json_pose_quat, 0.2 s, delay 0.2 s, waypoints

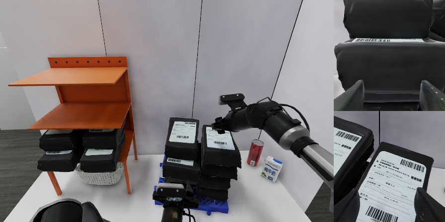R 436 -241 354, 77 10 -62, 17 -98 5, 55. L 330 -69 188, 97 -23 -10, -23 -97 -1, 58. Camera -90 -22 683, 89 -2 -45, -3 -100 -1
{"right": {"position": [0.436, -0.241, 0.354], "rotation": [0.014, -0.897, -0.089, -0.433], "gripper": 0.055}, "left": {"position": [0.330, -0.069, 0.188], "rotation": [0.074, 0.735, -0.088, 0.669], "gripper": 0.058}}

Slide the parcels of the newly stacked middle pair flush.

{"right": {"position": [0.467, -0.191, 0.344], "rotation": [0.014, -0.894, -0.103, -0.435]}, "left": {"position": [0.355, -0.074, 0.188], "rotation": [0.065, 0.726, -0.089, 0.679]}}
